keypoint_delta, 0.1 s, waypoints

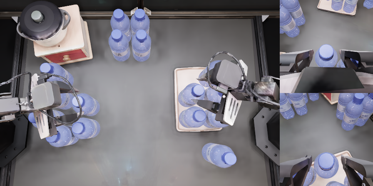R 149 533 106, -67 70 23, 33 0 95, 56. L -174 540 75, 68 71 19, 27 0 -96, 55. Camera 688, -1 98 18, 100 1 0

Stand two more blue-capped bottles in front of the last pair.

R500499499501500505498500496 L500500500499500504501500496
